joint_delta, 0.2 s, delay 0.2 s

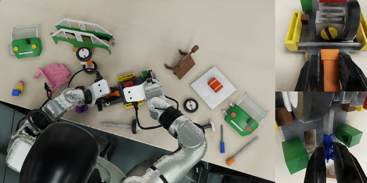R joints -86 -45 91 0 1 27 39, 358 -55 36, 43 20 -88, 70 55 46, 12. L joints -15 33 -18 -23 -18 43 -27, 285 40 28, 53 -68 -50, -79 -61 -1, 22. Camera 55 -128 928, 28 11 -95, 36 -93 0

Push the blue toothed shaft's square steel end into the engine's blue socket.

R469543504566521465574488 L500500500500500500500478
